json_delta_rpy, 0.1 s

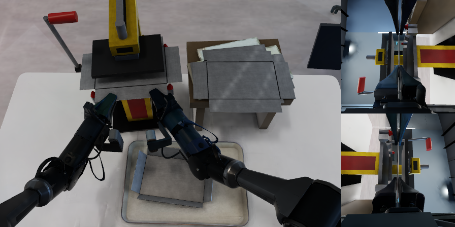R 399 74 251, 82 58 -1, 1 1 100, 2. L 384 184 251, 92 -39 0, 0 -1 -100, 2. Camera -3 2 878, 49 4 -87, 3 -100 -3

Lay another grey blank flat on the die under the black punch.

{"right": {"position": {"x": 2.2, "y": 0.0, "z": -0.4}, "grip": 0.00}, "left": {"position": {"x": 2.2, "y": 0.0, "z": -0.5}, "grip": 0.00}}
